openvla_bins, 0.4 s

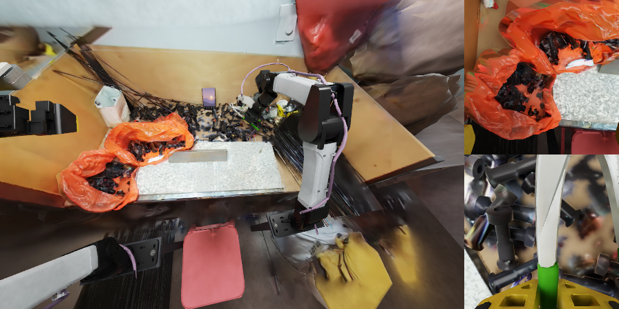R 79 -180 672, -43 36 83, 41 -74 53, 11. L -408 -56 283, -15 8 98, 98 -12 16, 94. Camera 550, 8 -52 -85

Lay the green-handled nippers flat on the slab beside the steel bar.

127 126 127 129 128 129 0 128 128 128 128 128 128 255
